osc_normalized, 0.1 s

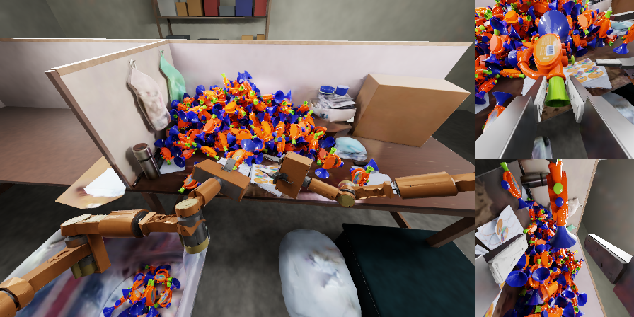R 856 -106 180, 56 83 2, 9 -8 99, 58. L 817 12 192, 84 -30 -44, -41 -90 -16, 20. Base. Camera 401 -1 600, 76 0 -66, 0 -100 0

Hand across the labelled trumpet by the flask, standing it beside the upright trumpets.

[-0.010, 0.087, -0.002, -0.046, -0.073, 0.029, -0.40, 0.000, 0.000, 0.000, 0.000, 0.000, 0.000, 1.00, 0.000, 0.000, 0.000]
